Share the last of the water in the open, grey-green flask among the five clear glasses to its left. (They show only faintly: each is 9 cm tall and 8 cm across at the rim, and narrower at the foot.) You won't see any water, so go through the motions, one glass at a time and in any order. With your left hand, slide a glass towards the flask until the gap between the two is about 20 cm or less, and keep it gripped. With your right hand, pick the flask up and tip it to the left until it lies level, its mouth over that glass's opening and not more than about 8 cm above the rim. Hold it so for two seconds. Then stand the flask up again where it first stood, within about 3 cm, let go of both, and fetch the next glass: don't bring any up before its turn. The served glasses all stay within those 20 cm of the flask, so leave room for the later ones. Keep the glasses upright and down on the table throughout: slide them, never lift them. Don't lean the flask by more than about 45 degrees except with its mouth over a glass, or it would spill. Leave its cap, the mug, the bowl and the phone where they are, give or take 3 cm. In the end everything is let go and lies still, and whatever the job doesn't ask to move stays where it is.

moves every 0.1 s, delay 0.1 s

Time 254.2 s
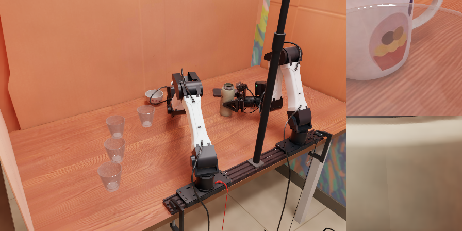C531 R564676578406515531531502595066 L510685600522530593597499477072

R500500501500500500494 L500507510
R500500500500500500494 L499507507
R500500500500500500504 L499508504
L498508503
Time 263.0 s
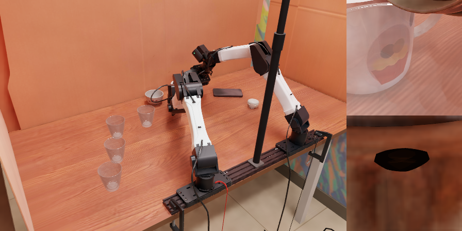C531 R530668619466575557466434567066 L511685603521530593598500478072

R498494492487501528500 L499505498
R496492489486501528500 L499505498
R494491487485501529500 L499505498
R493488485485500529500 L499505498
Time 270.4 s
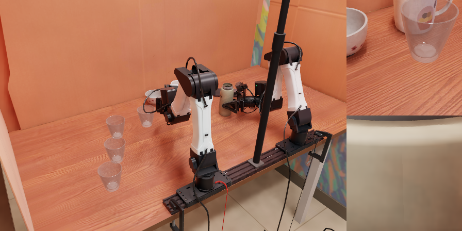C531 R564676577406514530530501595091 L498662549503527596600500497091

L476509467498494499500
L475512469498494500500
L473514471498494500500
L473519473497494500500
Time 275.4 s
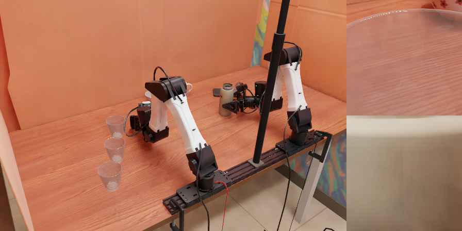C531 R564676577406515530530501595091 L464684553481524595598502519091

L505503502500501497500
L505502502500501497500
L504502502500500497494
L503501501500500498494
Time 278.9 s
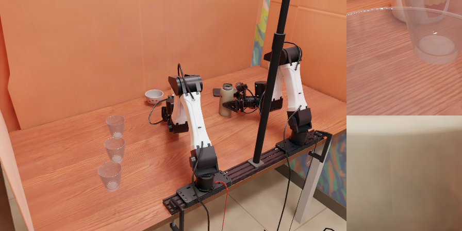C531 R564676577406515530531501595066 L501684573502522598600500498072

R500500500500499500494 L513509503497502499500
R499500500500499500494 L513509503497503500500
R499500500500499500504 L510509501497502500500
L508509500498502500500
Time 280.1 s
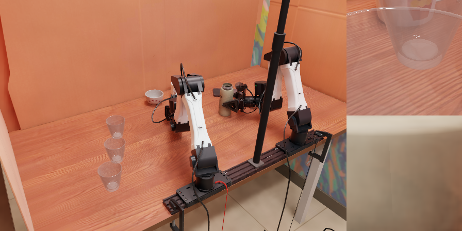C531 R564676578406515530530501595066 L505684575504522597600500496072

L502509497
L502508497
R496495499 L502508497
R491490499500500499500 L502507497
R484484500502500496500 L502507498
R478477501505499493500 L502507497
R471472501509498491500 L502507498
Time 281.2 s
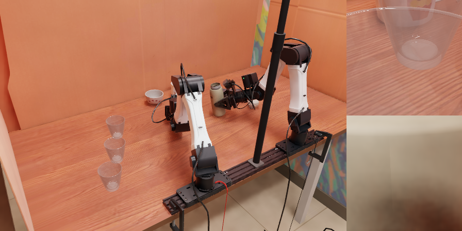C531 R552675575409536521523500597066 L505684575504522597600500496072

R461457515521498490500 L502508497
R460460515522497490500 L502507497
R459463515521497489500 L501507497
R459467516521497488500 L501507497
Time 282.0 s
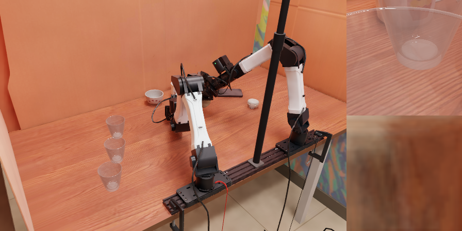C531 R529667579425563520505476597066 L505684575504522597600500496072

R484482520519496483500 L501507497
R491482519519496482500 L502508497
R496484519518496481500 L502507497
R499485518518497481500 L502507497
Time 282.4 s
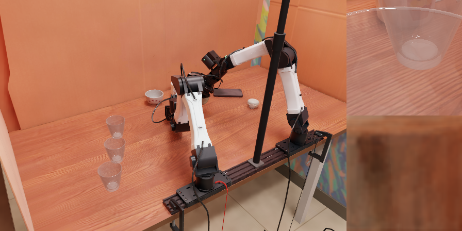C531 R526667582439576522494468595066 L505684575504522597600500496072

R499486518519497481500 L501507497
R499485517519497481500 L501507497
R498485516519498481500 L501507497
R496482514519499481500 L502507497
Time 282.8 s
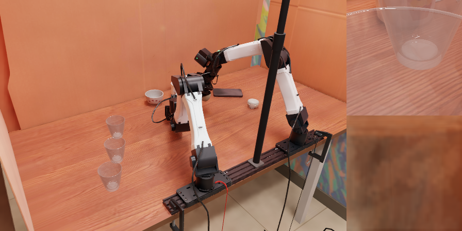C531 R528667584460587528479461590066 L505684575504522597600500496072

R494480513520499480500 L502507497
R493478511521500481500 L502507497
R493476511522500483500 L501508497
R495477509520501486500 L501507497
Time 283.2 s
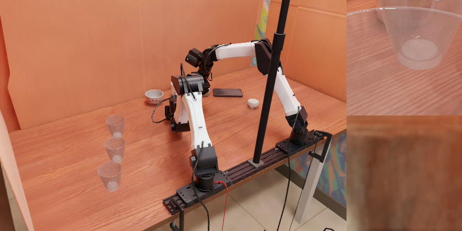C531 R527666585479591537466458584066 L505684575504522597600500496072

R497477509519501488500 L502507497
R499480509515501493500 L502507497
R499482509512501497500 L501507497
R499484509509501499500 L502507497
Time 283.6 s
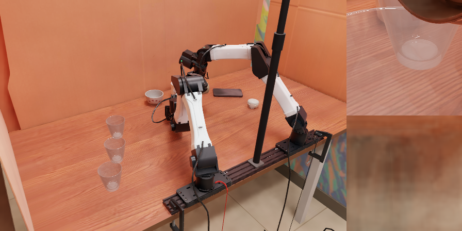C531 R526664585490588546459454579066 L505684575504522597600500496072

R498485507508501499500 L502507497
R498486506507501500500 L501507497
R498487506507501500500 L502507497
R498489504506500500500 L501507497
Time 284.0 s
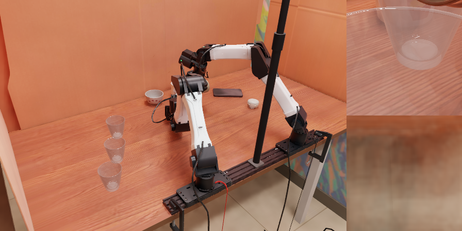C531 R526663586491587549459452578066 L505684575504522597600500496072

R498490503504500501500 L501507497
R498493502 L502507497
R498494501 L501507497
R498495501 L501507497
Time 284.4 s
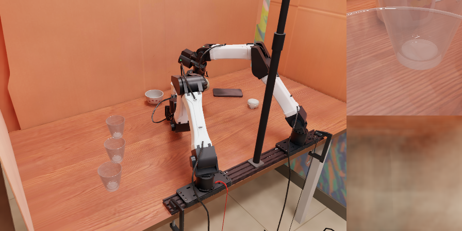C531 R526661587492585552459449576066 L505684575504522597600500496072

R499497500 L502507497
R500497500 L502507497
R500497499 L502507497
R500498499 L502507497
R500498499 L501507497
R500498499 L501507497
R500498499 L502507497
R500498499 L501507497
R500498499 L501507497
R500498499 L502507497
R500498499 L501507497
R500498499 L502507497
L502507497
L502507497
L502507497
L501507497
L501507497
L502507497
L502507497
R501501501498500504500 L501507497
R501503502495500507500 L502508497
R504509503491500511500 L501507497
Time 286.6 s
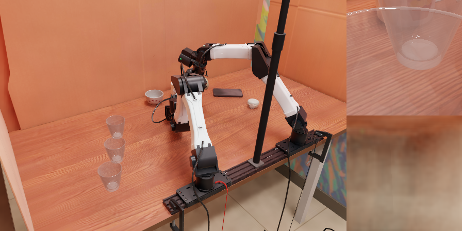C531 R525659587488584553461447575066 L505684575504522597600500496072

R508518502488500513500 L502507497
R512524503485500515500 L502507497
R513527500484500516500 L501507497
R509525495483500518500 L502507497
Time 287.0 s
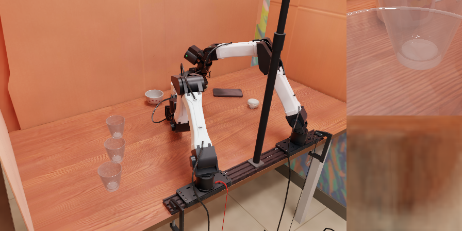C531 R524660588474584547468446578066 L505684575504522597600500496072

R505523491483500520500 L501507497
R501519488483500522500 L502507497
R499518486483501522500 L502507497
R499515485483501522500 L501507497
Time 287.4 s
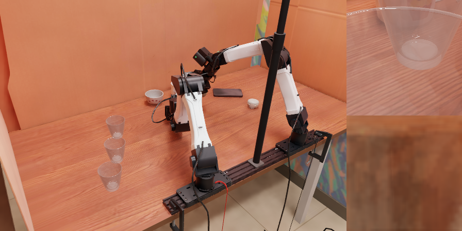C531 R524664588455580539480448583066 L505684575504522597600500496072

R500514484482502522500 L502507497
R506513485482503522500 L502507497
R510512485482503523500 L501507497
R519512485482504522500 L502507497
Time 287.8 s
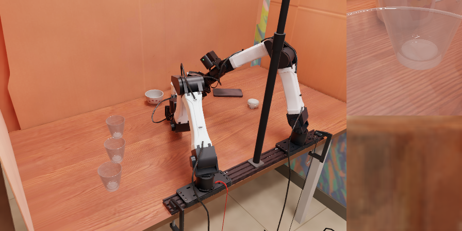C531 R522665584433567532495453588066 L505684575504522597600500496072

R526512485482503522500 L501507497
R535513486482503521500 L501507497
R539515487482503520500 L502507497
R543518487481503518500 L502507497
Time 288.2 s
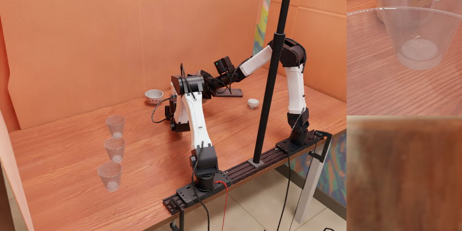C531 R530664582419549531511461592066 L505684575504522597600500496072

R543520487481502517500 L501507497
R544520487482501516500 L501507497
R544520487482501516500 L501507497
R543521487482501516500 L502507497
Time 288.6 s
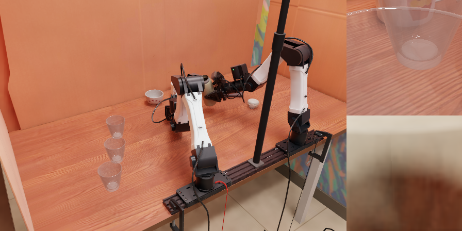C531 R543665581411533531523473593066 L505684575504522597600500496072

R542522487481500516500 L502507497
R529524487482499509500 L501507497
R525535487480498506500 L501507497
R523536487483498506500 L502507497
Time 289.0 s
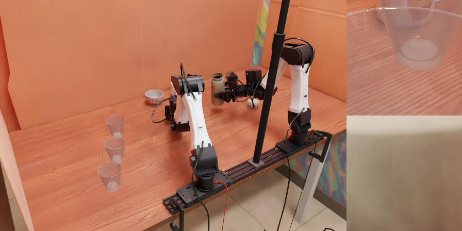C531 R553663581408519533530482594066 L505684575504522597600500496072

R526538490483499505500 L502507497
R520536490483499502500 L501507497
R516533490486498500500 L502507497
R514531490488498500500 L502507497
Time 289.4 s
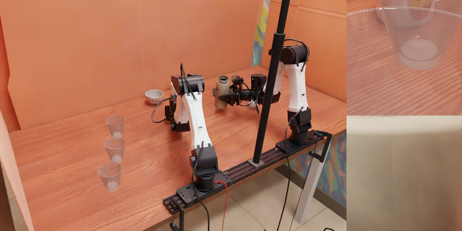C531 R559667580406513532531491595066 L505684575504522597600500496072

R515532491489499500500 L501507497
R515533491488499499500 L502507497
R514531491489499499500 L501507497
R512527492490499498500 L501507497
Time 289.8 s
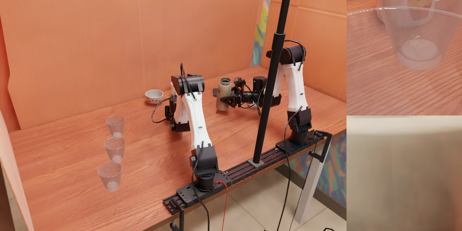C531 R561669580406511532531493595066 L505684575504522597600500496072

R509525491490499498500 L502507497
R508523491490499498500 L502507497
R508523491490499498500 L502507497
R508523492490500498500 L501505498
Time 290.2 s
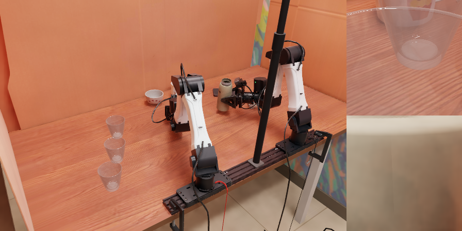C531 R562670580406511531531494595066 L505684575504522597600500496072

R508523492491500498500 L500502499
R506518494493500498500 L500500500
R503510496496499499526 L500500500498500500520
R501503498498499500526 L500500499499500500520
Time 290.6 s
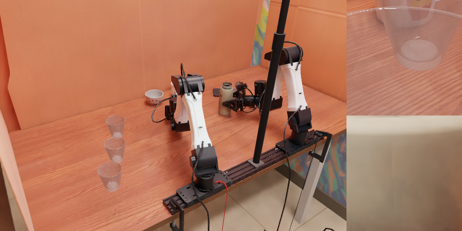C531 R563675578406514531531500595066 L505684575504522597600500496072

R501503499499500500515 L499492500502500500512
R501503500 L496484501504499501500
R501504500 L496483501505499501500
R501504500 L496483501505499501500
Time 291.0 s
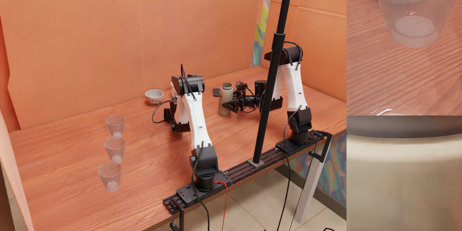C531 R564675577405514529530500595091 L506689574505528596600498495091

R500503500 L496483502505499501500
R500502500 L496484502504499501500
L496485502504499501500
L497486502503500501500
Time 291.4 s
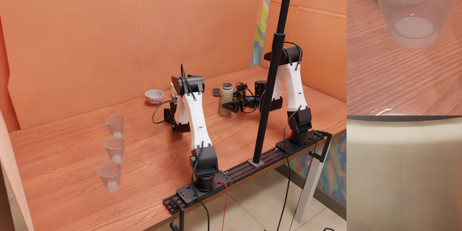C531 R564675577405514529530501595091 L506689574505527596600499495091

L498488503
L499492502
L499498501
hold
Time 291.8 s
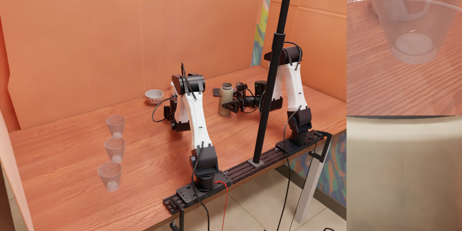C531 R564676577405514529530501595091 L506685575504525597600500495091

hold
L499499491499500500500
L498497482498500500500
L496495470496498500500
L494493464496497500500
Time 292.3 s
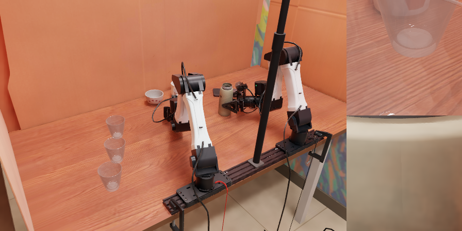C531 R564676577406514530530501595091 L506685571504526596600499496091

L489492462496494501500
L484494463495491501500
L476496465495486501500
L471497467495482501500
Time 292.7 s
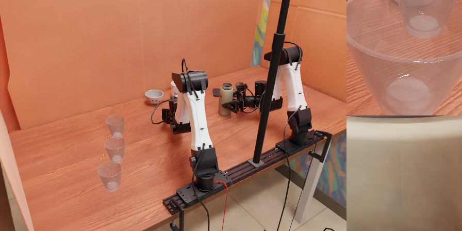C531 R564676577406514530530501595091 L503680559498530595600499502091

L467498468496478500500
L465499469496476499500
L462499470496475498500
L461498469497474498500
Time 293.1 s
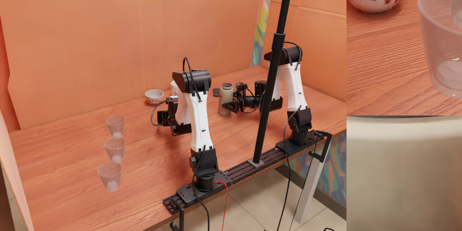C531 R564676577406514530530501595091 L494678549480533592598501521091

L461497469498473498500
L462498468498473498500
L461499468498473498500
L461498467498473498500
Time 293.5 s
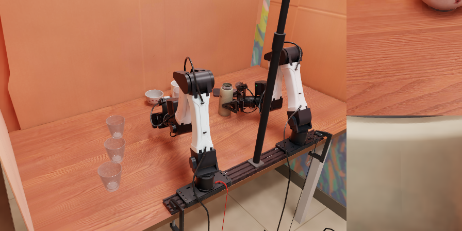C531 R564676577406514530530501595091 L483675541459534584590501544091

L461499467498473498500
L461498467499473498500
L462499467500473498500
L463499467500473498500
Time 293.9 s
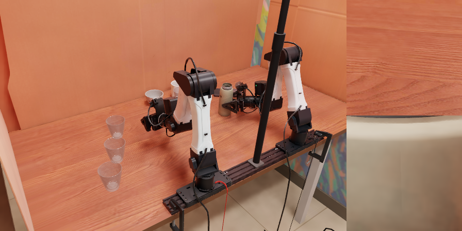C531 R564676577406514530530501595091 L472673532439536571576501565091

L473499476500480499500
L475498480501481499500
L475497483501482500500
L474496484502482500500
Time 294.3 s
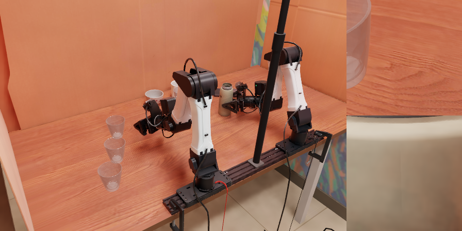C531 R564676577406514530530501595091 L464673524427538557562502578091

L479495489502486500500
L482498492501489500500
L483499496501491500500
L483500498501492500500
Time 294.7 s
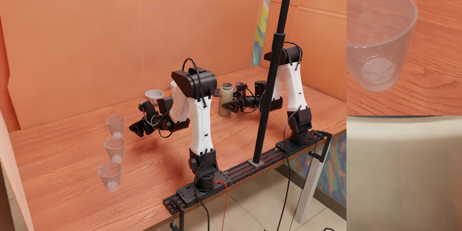C531 R564676577406514530530501595091 L459673521421538549553502585091

L485504498501493499500
L486508497500493499500
L487511497499494498500
L487511498498494498500
